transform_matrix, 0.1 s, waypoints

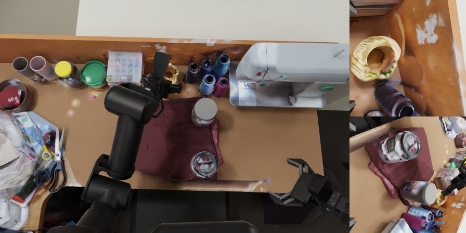R 190 -268 217, 43 63 -65, 82 -57 0, 107. L 528 83 120, 56 -15 -81, -26 -96 0, 106. Camera 195 38 993, 22 0 -98, 2 -100 0
right matrix: 0.368 0.824 0.430 0.190 0.530 -0.566 0.631 -0.268 0.764 -0.004 -0.645 0.217; gripper: 0.107
left matrix: 0.783 -0.263 0.564 0.528 -0.215 -0.965 -0.150 0.083 0.583 -0.004 -0.812 0.120; gripper: 0.106

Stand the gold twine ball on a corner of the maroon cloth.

right matrix: 0.361 0.826 0.433 0.191 0.527 -0.564 0.636 -0.270 0.769 -0.001 -0.639 0.217
left matrix: 0.790 -0.263 0.554 0.532 -0.213 -0.965 -0.154 0.083 0.575 0.003 -0.818 0.117
